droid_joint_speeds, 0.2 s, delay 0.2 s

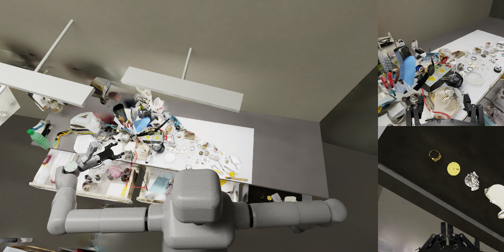R joints 26 87 -119 -91 67 -19 -14, 77 -523 -116, 33 -4 -94, 35 -92 16, 3. L joints -5 93 38 -74 -84 -25 -65, 406 428 204, 58 -75 -31, -79 -61 0, 68. Camera -112 37 1357, 50 -1 -87, -3 -100 0

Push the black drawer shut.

[0.06, -0.16, 0.12, 0.18, 0.39, -0.11, 0.03, 0.93, 0.00, 0.00, 0.00, 0.00, 0.00, 0.00, 0.00, 0.01]
